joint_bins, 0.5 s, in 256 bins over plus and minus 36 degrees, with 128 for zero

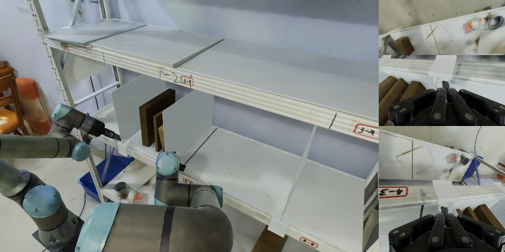R joints 118 -89 131 -178 -86 22, 424 48 22, 59 41 -70, -26 91 32, 0. L joints 87 -107 145 -169 -113 -2, 422 360 21, 58 -41 -70, 26 91 -32, 0. Camera -161 -411 778, 68 43 -60, 53 -85 0

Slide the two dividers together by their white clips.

133 132 124 127 124 132 0 104 122 133 123 144 109 0
